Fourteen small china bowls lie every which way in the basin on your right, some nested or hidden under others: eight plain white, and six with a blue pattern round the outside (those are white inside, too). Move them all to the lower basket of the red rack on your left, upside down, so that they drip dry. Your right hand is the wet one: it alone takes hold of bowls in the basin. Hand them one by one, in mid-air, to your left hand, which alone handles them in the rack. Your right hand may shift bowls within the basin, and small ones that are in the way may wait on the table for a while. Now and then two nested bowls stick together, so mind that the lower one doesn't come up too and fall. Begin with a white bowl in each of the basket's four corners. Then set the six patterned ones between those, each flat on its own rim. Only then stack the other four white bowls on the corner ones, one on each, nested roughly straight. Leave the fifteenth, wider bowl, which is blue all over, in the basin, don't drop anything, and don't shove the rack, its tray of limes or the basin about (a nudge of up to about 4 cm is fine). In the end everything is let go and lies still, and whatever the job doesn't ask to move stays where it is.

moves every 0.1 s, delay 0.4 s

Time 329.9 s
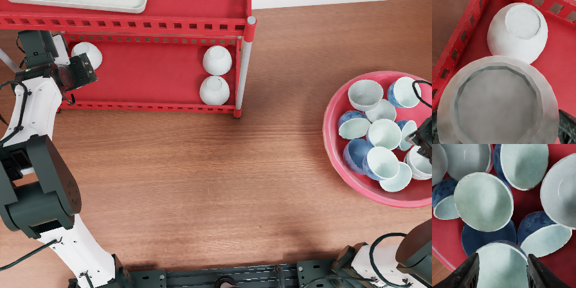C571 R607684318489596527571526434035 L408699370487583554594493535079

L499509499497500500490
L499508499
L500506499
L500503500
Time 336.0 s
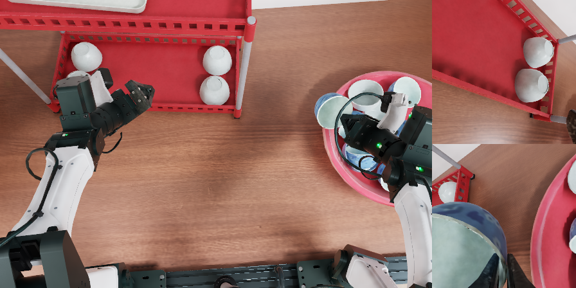C571 R566681334462554575582557501005 L457685345542561567570431518096

R442520488500472511496 L580472468474528464500
R457506492502479508496 L568476474475526472500
R466494497505483506496 L556476481477524478500
R479493500503489504496 L536480491485516486500
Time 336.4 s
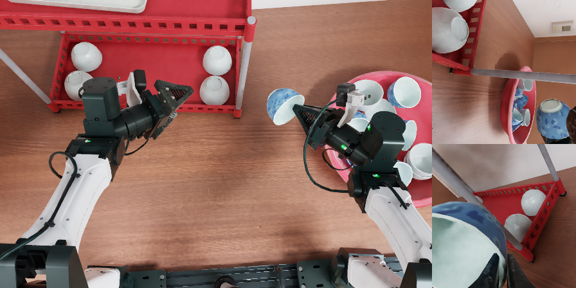C571 R541673336432523570567557547005 L480675339572542555543410512096

R488498500500494502496 L523488498490509492500
R493506498496497501496 L518500507494503497500
R494507498496498501496 L520505514497499499500
R494507499496498501496 L524507517
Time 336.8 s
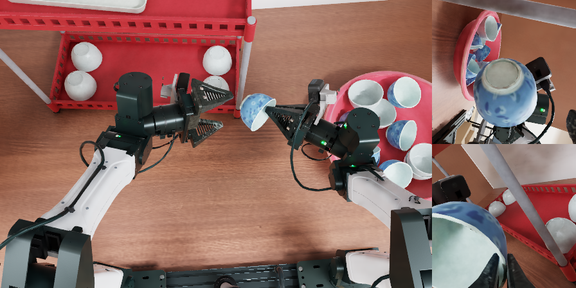C571 R525672335414509551547555569005 L505665329594523525517404523096

R494507499496498501496 L526508517
R496506500497499501496 L519505515
R498504500 L512503513
L504502508
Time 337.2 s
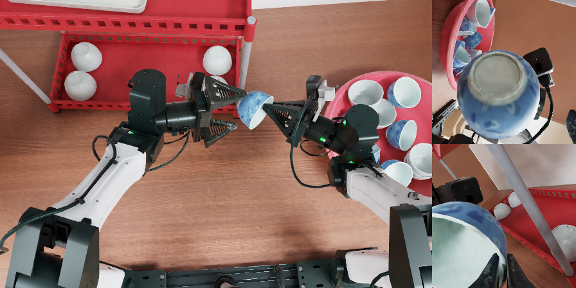C571 R524670335413508549545555571005 L512664329596520520514405527096

L501504503499500500500
L501505502
L501505501
L501505501498500501460
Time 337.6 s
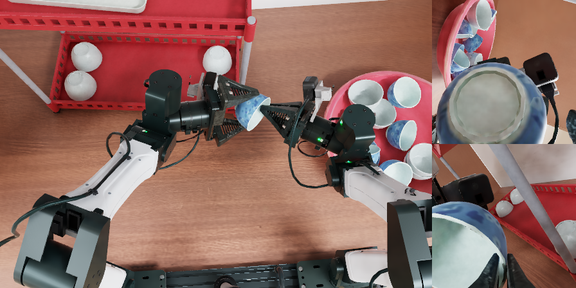C571 R523672335412508548543557570005 L517666330596521521514405529096

L501505502498500500460
R500503499 L501502502500501500460
R500504499 L501501502500501500460
R500504499 L501501502500501500460
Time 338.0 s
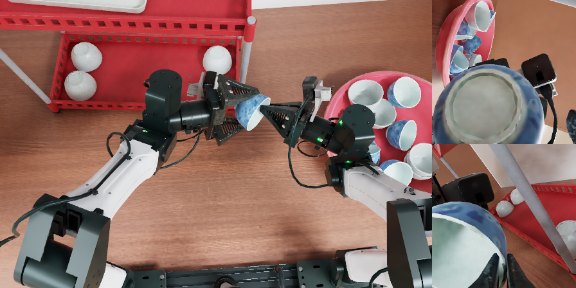C571 R522672335412508548543557570005 L517666330595521522514405529086

R500503499 L502501502500501500460
R500504499 L501501502
R500503499 L501501502
R500502499 L501500501
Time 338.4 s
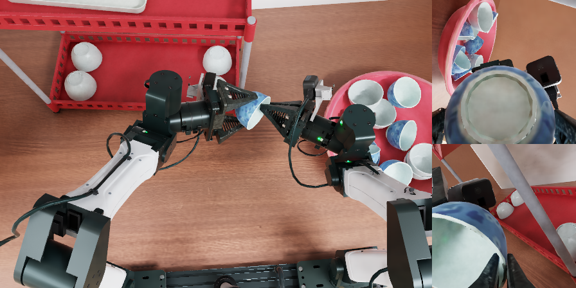C571 R522671335412507548543557570005 L517667330595521522514406530075

hold
hold
L501498501
L501498501
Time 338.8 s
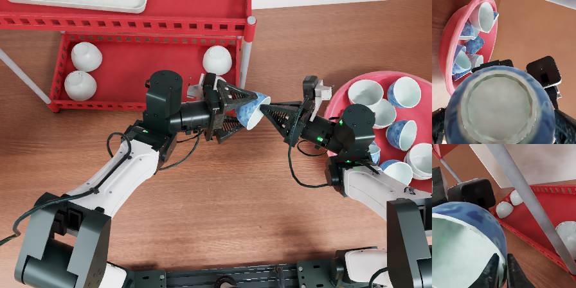C571 R523672335413508548543558569005 L517667331595522522514406531075

L501498500
R499500498 L501498500
R499500498 L500498500
R499500498 L501498500
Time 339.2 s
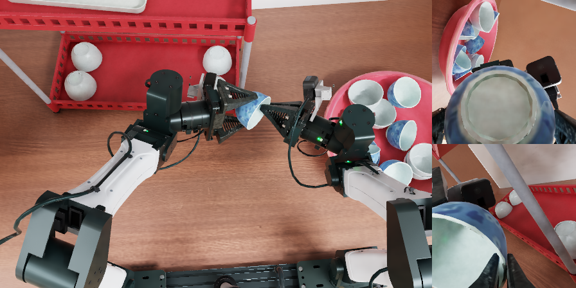C571 R523672336413508548544558569005 L517668331595522521515406531075

R499500498 L501498500
R499500498 L500498500
R499500498 L500498500
R499500498 L500498500
R500500498
R499500498 L500498500
R499500498
L500498500
L500498500
L500498500
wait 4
R500500499500499500522
R500500499500499500522
R500499500500500500515
R504497507500504500500 L498503499
R505497509500505500500 L498503499
R505497509500505500500 L498503499
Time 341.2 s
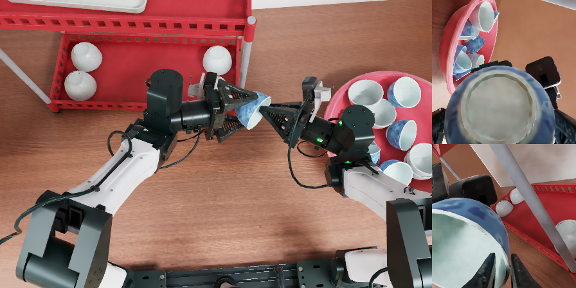C571 R522673334412508546542557570018 L518667331595521521515405529075

R524500501499508499500 L484509502499500500490
R542503494497511497500 L470515504501500500490
R563504493491518495500 L446538502506498502490
R572503496486522493500 L429560497509496504490
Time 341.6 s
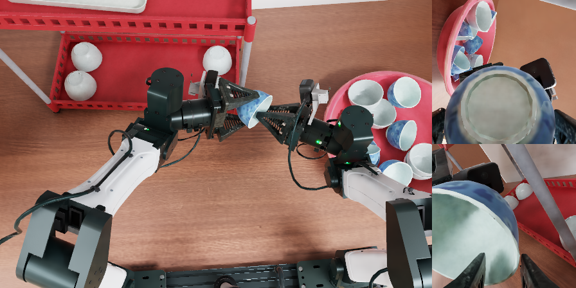C571 R521673333410509544540558571026 L518667331595521521515405528075

R576501500484524491510 L428565500513494509490
R576496507486525488510 L436559506517493512490
R578493512485524486505 L446541530526489523490
R581498511481523485500 L450530551531484533490
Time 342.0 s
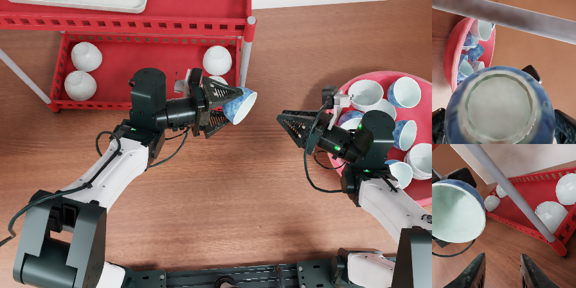C571 R536676331419519556553566554026 L507671334594520526514404523075

R586506509476521487500 L452525564532481543490
R590514508471519489500 L448522572532480549490
R591516506469516492500 L445526570527480552490
R592514505469513493500 L441531567522481554490
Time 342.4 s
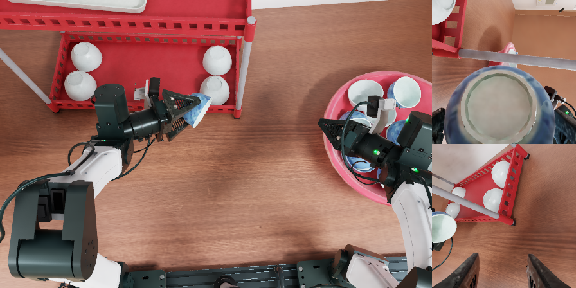C571 R557680329436541565566573517035 L487684339589525539522403511075

R588513505471510496500 L445533564517484557490
R583514504472508498500 L450532561514486558490
R569514503478505500500 L456528554510488554490
R557513502483504501500 L462525544505490548490
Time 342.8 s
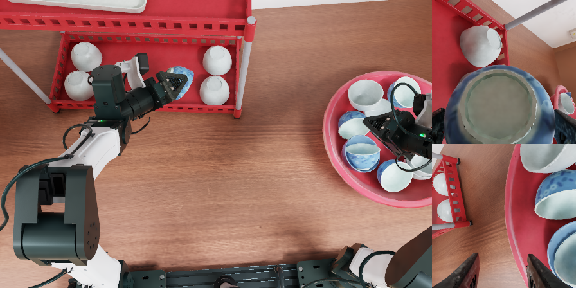C571 R587683329454571553567567468035 L473690362561542567565425487075

R533508505490502501500 L466521534502491538490
R516505510496502502500 L469516528501491530490
R505503508 L478513516499493520490
R504503506 L486512507498495512490
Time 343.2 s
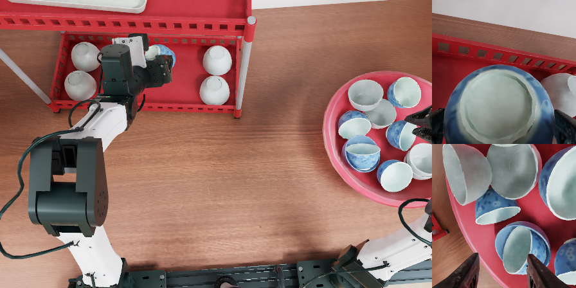C571 R610687330455583532561555442035 L460697381526553580595470489075

R503504505 L493511502497497507490
R503504504 L495511501497498504490
R503504504 L497511501498498503490
R503504504 L498512501498499502490
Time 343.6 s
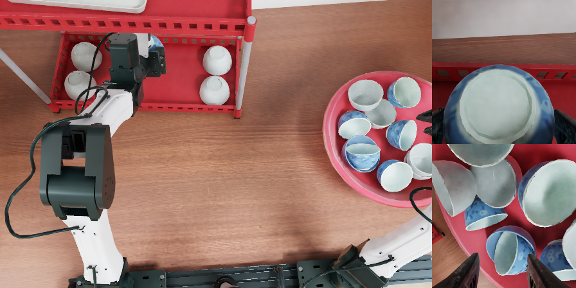C571 R616687331455585528560552439035 L453699390507555583600496494075

R502504503 L498511500
R501502502 L499506500
hold
R500499501
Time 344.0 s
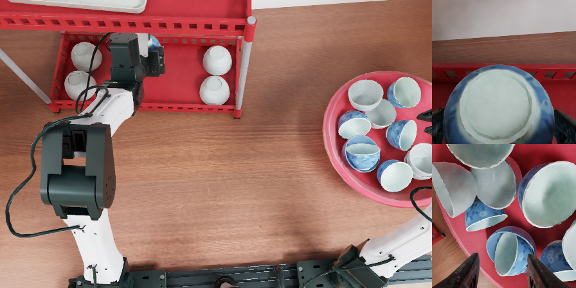C571 R616687331455585528560552439035 L452700390504556583600500496075

hold
hold
hold
hold
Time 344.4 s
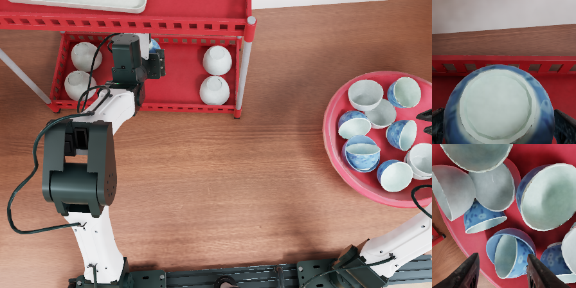C571 R617688332454585528558552438035 L451703390503557582600501496075

hold
R502514503502503503500 L500505503
R504529506504506506500 L501511506501501501490
R503542507504508509500 L501517507501501502490
R500538501501507510500 L500518504
R490526501499504508500 L500523500
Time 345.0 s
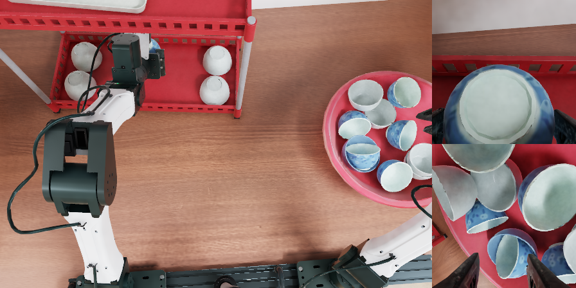C571 R617688332454584529558553438035 L451703390503557582600501496075

R483517505499500504500 L500525499499501502490
R481516507 L500528495497501502490
R479519507 L500532490495500501490
R481519504 L500524490496500501490
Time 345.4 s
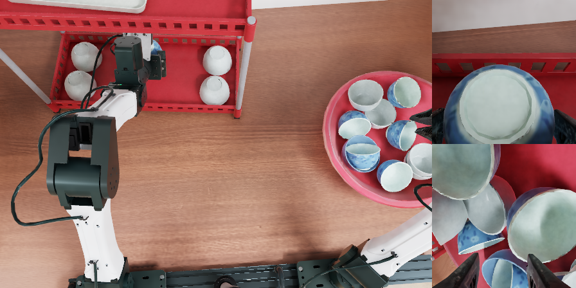C571 R618699335451580535551559437035 L451707392503556583600502495075

R485518502 L500518490496500501490
R489513500 L500511493497500500490
R491509498 L500507497498500500490
R501505497499499499465 L500507497
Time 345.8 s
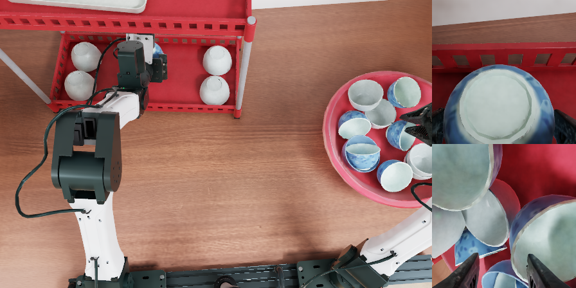C571 R614704338451579536551560438035 L452712393503555583600503495075

R511502497500499495465 L500507497
R510501498501499496487 L500507497498500500514
R508499500502499496494 L500507497498500500512
R507498500502499496494 L500507497498500500510
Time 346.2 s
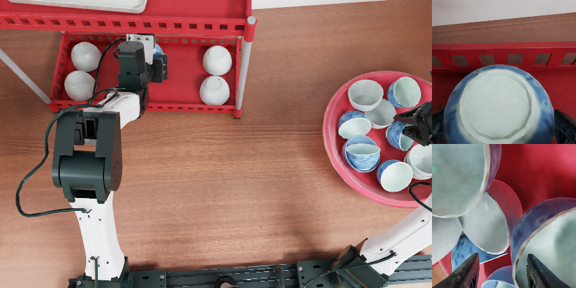C571 R613706339450579536550560437035 L452712393502555583600503495075

R507499500501499497494 L500507497
R507499500502499497494 L500506497
R507498500502499497494 L500506497
R505499500501499497494 L501497489498500501500
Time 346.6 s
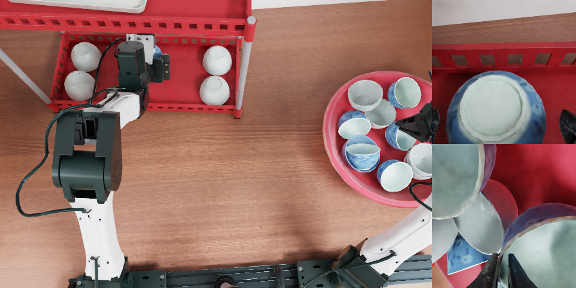C571 R613707338451580535551558437007 L452712393502555583600503495086

R504499501 L503487482498501503500
R502498501 L502479472
R501498501 L500466466
L497459471504499499500
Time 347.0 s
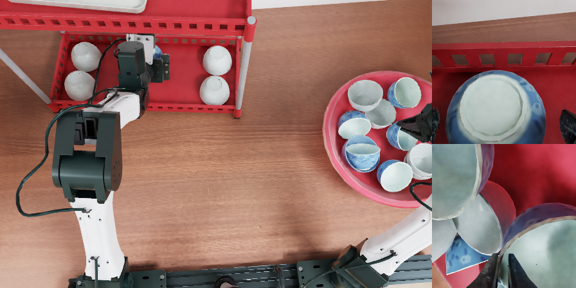C571 R614707338452580535552558437007 L452712393502556583600503495086

L495463476505499498500
R499489502 L495476483503499498500
R499481504502500500494 L496486488
R499477505 L497488493502499498500
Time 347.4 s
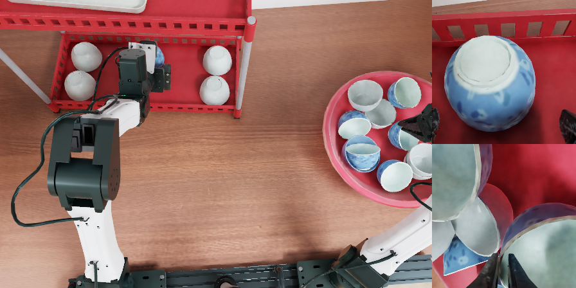C571 R615707338453581535553558438007 L452712385502560580600505493086

R496477503 L497487494502499498500
R496477503502500500494 L496487494503499498500
R495477504503500500494 L498487497503499499500
R495479503503501500494 L498490499
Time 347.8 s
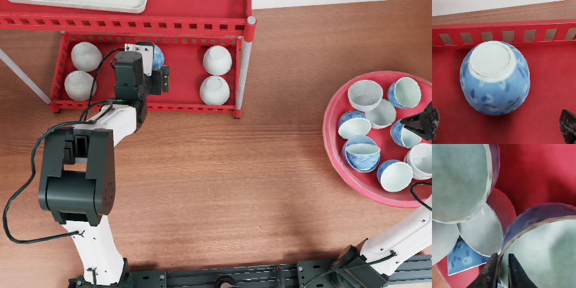C571 R616705339454581535554558439007 L452707381502558581600505493086

R495480500 L498496500
R496478498501501501494
R496478497 L498501499
R498478498501500500494
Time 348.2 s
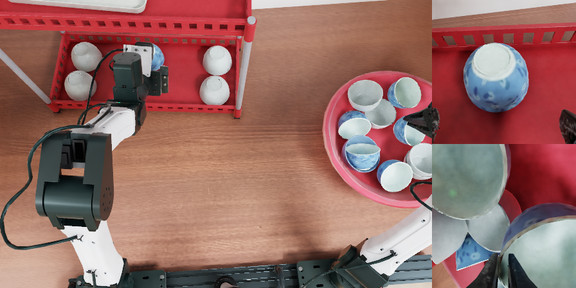C571 R616702340454581535554558438007 L452705380502557582600505494086

R498482498
R498484499
R498486498
R498487498
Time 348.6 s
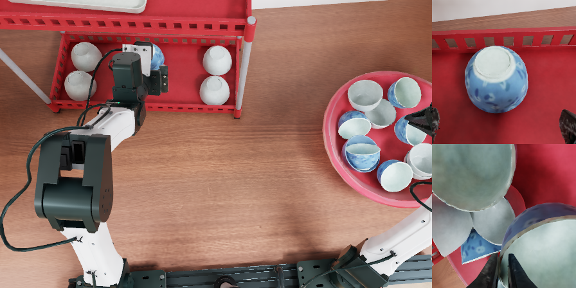C571 R615699339453581534553557438007 L452704379502557582600504494086

R498486498
R498486498
R499488499
R499493500
R500498500
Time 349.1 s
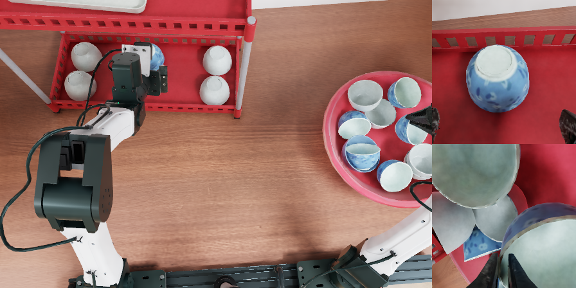C571 R615698339452581534553557438007 L452704379502557582600504494086

hold
hold
hold
hold
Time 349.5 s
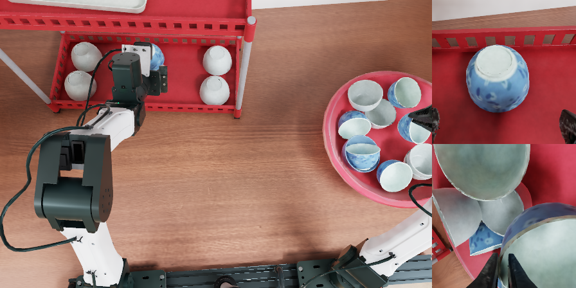C571 R615695338454581536554558439007 L452704379502557582600504494086

R468476493509496500494 L523486476495502478500
R436451486519492500494 L546473452489503457500
R413447483526489500494 L566460434483503440511
R405455491531487500494 L578453431480502432511
R404486492527486506494 L588465431474505431506
R405509488521486511494 L594477432468507431500
R407517486517484515494 L593487438464510437500
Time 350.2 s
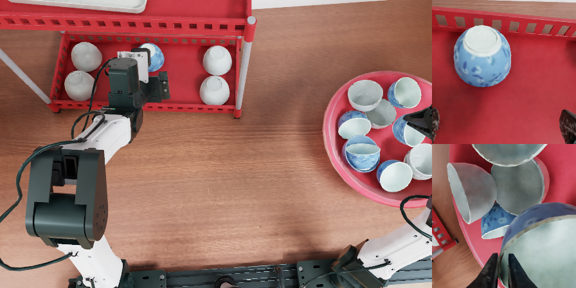C571 R605686334454578543557563447007 L457700369514561578598483496089

R408515484515482517494 L588489444463512442500
R411511483513480519494 L580490448461514451500
R414511480510478520494 L572494449457516458500
R420516479504477520494 L554503460463513471500
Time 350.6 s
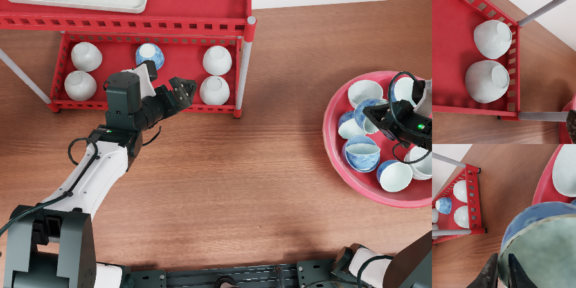C571 R580676334451562562568572483007 L477686352550553569573431500096

R426521479499477519494 L538513470468511481500
R437524482495479516494 L519522483477506492500
R446527484492482513494 L509522491485504497500
R457515490495485510494 L505518495491503500500
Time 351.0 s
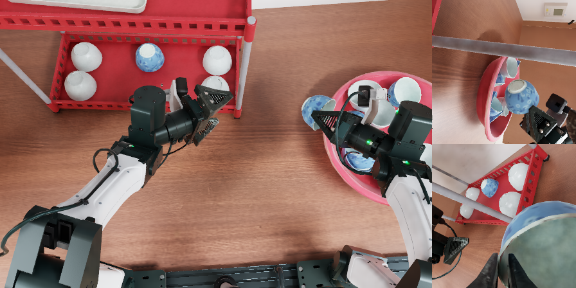C571 R551676333431536563560577522007 L503678337581534548529406518096

R464504495499488508494 L505518496493503501500
R478505496497493505494 L507515501495502501500
R488508498494497503494 L509512506497501501500
R495509501495499501494 L515512511498500501500
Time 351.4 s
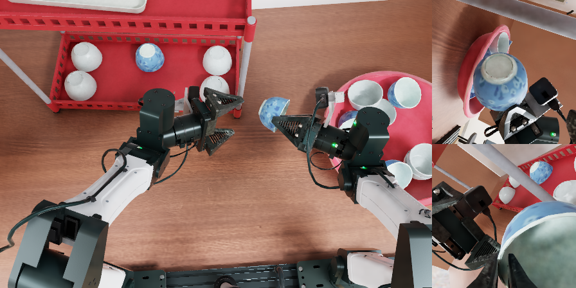C571 R527676329411514543537579549007 L510677331589529536516408535096

R496508501496500500494 L522509515
R496508501497500500494 L529510517
R496507502 L531511517
R497506502 L527513514
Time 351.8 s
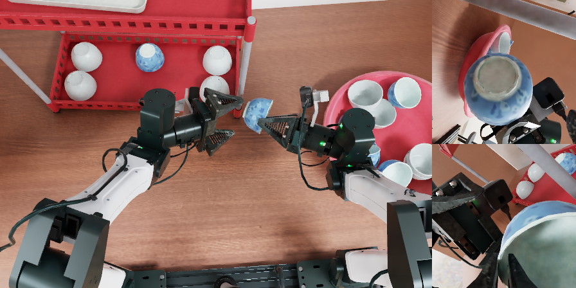C571 R521675328407509536528580553007 L510678331589529536516408536096

R499504502 L522513512
R500501502 L513512505499500502500
R500501502 L508511500
L506510499
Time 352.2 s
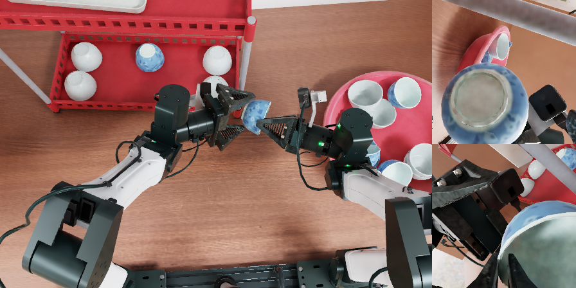C571 R520676328407510535528581551007 L517680335589529536516408536096

L506510498
L506511497499501502460
L506511497499502502460
R500505498 L508506498500503501460
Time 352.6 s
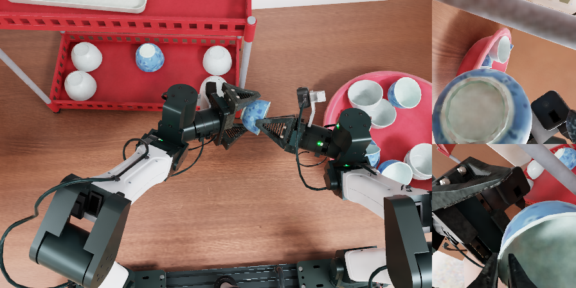C571 R520677328407510535528581551007 L519681336588530537516408536096

R500506497497500500494 L509505498501503501460
R500506497497500500494 L509505498501503501460
R500505497 L508504498501503501460
R500504497 L508502498501503500490
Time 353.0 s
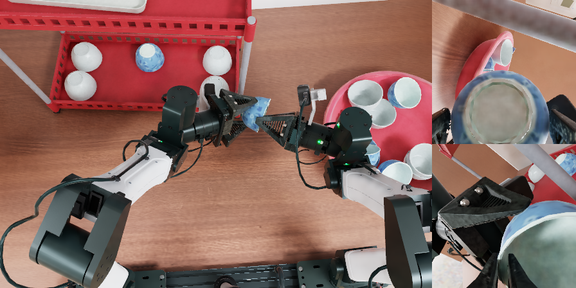C571 R520675329407509536528580553007 L519682336587531538516409537070

R500501497 L507499498501503500490
R499500497 L506498498502503500490
R499499497 L506497498502503500490
R499499497 L505497498
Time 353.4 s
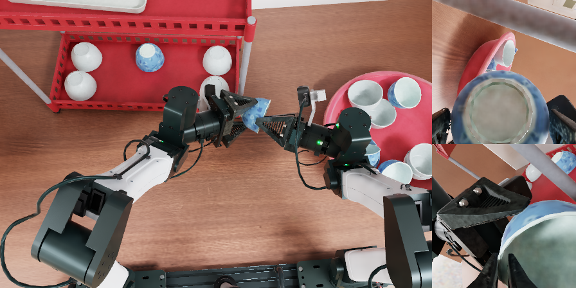C571 R520677329408510537529581551007 L519684336587532538517409538070

R498499497 L505497497
R498499496 L505497497
R498499496 L505497497
R498499496500497500522 L505497497
R498499496500497500522 L505497497
R498498497500497500516 L503497498
R500498500 L493498506
R501497502 L491499508499496500490
